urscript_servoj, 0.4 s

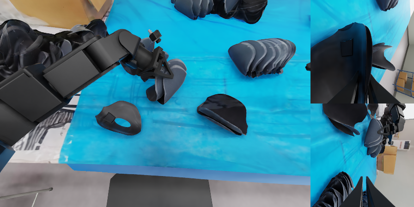R joints -79 81 101 -83 25 -12 -70, 490 -397 181, 17 88 -45, 13 43 89, 6. L joints 47 -27 -57 101 100 27 -60, 519 -19 110, -5 -78 -62, -38 -56 73, 13. Torso joints 100. Base. Camera 217 25 451, 50 0 -86, 0 -100 0
servoj([-1.3765, 1.4214, 1.7558, -1.4439, 0.4342, -0.2044, -1.2202]) # right
rq_move(241) # right
servoj([0.8257, -0.4666, -0.9913, 1.7588, 1.7394, 0.4692, -1.0415]) # left
rq_move(222) # left
set_torso([0.100])
set_base([0.000, 0.000, 0.0000])

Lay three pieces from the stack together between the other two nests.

rq_move(239) # right
servoj([0.8462, -0.4977, -1.0143, 1.7812, 1.6767, 0.2539, -1.0962]) # left
rq_move(255) # left
set_base([0.000, 0.000, -0.0006])
